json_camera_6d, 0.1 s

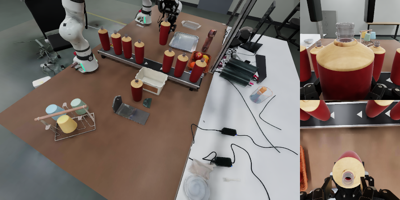R 133 -643 967, -5 59 81, -91 -37 21, 56. L 120 -575 1052, -43 85 -31, -90 -39 20, 78. Camera 772, 6 -59 -81
{"right": {"position": [0.133, -0.643, 0.967], "rotation": [-0.417, 0.723, -0.550, -0.907, -0.366, 0.207], "gripper": 0.056}, "left": {"position": [0.120, -0.575, 1.052], "rotation": [-0.046, -0.363, -0.931, -0.901, -0.386, 0.196], "gripper": 0.078}}

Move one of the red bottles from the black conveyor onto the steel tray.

{"right": {"position": [0.133, -0.637, 0.972], "rotation": [-0.420, 0.719, -0.554, -0.905, -0.374, 0.201], "gripper": 0.060}, "left": {"position": [0.124, -0.578, 1.042], "rotation": [-0.050, -0.379, -0.924, -0.903, -0.378, 0.204], "gripper": 0.038}}
